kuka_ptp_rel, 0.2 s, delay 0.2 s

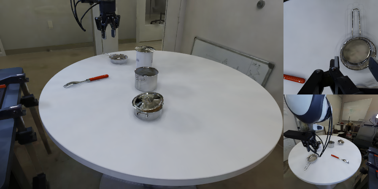R joints 38 36 -11 -102 10 137 89, 579 314 133, -1 2 -100, 92 39 0, 54. Camera 314 -594 361, 39 77 -51, 90 -43 3

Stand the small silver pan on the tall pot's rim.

PTP_REL {A1 0.01, A2 2.94, A3 0.54, A4 1.29, A5 0.43, A6 1.94, A7 -0.54}
